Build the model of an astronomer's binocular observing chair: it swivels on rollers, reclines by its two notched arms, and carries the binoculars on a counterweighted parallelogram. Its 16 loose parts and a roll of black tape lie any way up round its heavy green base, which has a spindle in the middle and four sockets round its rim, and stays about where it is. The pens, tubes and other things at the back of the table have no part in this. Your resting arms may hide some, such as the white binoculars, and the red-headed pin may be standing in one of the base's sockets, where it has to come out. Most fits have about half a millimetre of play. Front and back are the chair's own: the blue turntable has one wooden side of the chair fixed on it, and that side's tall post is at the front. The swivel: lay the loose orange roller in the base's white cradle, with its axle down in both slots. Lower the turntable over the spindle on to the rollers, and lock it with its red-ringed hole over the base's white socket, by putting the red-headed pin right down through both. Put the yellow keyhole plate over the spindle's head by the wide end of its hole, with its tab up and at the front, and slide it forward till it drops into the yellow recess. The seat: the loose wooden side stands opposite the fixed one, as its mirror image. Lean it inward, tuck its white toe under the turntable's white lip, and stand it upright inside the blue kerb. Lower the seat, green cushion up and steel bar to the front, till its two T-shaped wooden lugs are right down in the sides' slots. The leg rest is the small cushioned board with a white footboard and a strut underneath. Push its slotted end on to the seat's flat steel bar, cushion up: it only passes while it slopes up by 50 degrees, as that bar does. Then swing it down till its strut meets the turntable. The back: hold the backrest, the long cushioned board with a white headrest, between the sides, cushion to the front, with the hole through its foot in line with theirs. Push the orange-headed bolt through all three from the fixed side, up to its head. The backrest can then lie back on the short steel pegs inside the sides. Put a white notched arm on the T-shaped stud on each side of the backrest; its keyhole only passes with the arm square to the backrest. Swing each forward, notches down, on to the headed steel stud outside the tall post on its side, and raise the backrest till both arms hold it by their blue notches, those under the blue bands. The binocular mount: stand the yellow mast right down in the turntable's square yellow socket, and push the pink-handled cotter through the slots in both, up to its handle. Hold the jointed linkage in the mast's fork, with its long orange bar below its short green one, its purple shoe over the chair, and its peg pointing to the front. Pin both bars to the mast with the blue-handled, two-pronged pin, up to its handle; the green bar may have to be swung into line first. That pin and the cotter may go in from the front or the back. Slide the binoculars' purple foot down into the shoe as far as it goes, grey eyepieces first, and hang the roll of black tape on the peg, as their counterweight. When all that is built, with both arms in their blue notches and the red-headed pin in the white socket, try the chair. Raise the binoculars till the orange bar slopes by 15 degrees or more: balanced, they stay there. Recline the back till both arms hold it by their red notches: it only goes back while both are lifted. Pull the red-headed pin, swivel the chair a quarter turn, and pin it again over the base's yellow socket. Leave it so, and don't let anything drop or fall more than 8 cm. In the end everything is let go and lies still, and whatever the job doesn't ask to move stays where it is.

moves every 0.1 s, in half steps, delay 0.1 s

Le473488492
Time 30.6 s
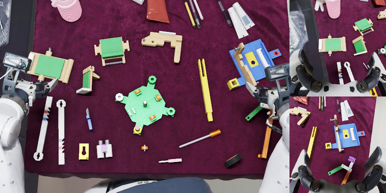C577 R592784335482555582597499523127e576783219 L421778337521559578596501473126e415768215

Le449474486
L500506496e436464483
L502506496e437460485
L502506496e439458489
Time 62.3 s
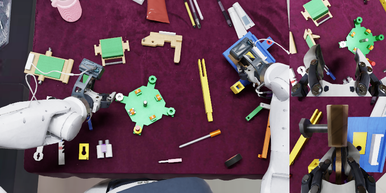C577 R578809352458577549573497568011e596770245 L469796328538574556590483460070e395693271

R478444454528436504490 L504496504502494496500
R470446454527436506490
R474450446526432504490e637316513
R469450438528426502490e595324530
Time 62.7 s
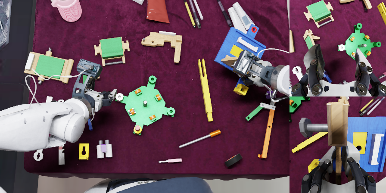C577 R571797346436564542541483589011e617755241 L470796329537572559592481465070e394696271

R468442428530420502490e561344539
R454434423532414497490e534374543
R440430423531410491490e512404547
R412450429524408480490e488420571
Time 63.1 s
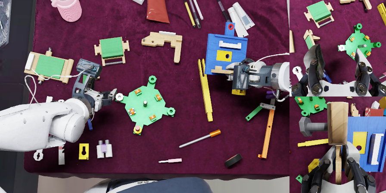C577 R562789337423559523502466594011e625735248 L470795329537572559592480465070e394696271

R391474439516414473490e463428593
R382506455506428469490
R397534466499436464490
R397550466493438462490e381450614
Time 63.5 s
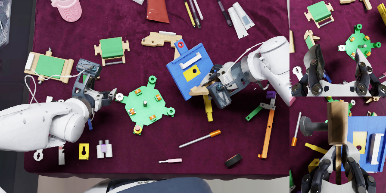C577 R542788325433573486445464576011e616723265 L470795330537572559592480465070e394696271

R399554468493440462490
R405562472493442462490
R403562472493444462490
R434552483496462474490e345490539
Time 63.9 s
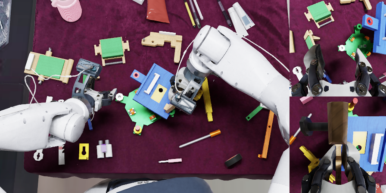C577 R519801317471585456409490540011e586716285 L470795330537572559592480465070e394696271

R465542493499480486490e399496514
R500530506501492490490
R496514502500496494490
R494508500500498496490
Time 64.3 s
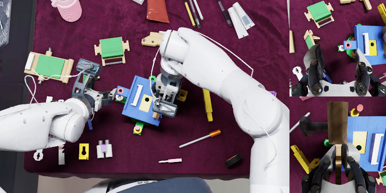C577 R514807316482586453405497531011e568716289 L470795330537572559592480465070e394696271

R494508500500498498490
R496508498498496498490e472492500
R496508498e470490500
R502506504
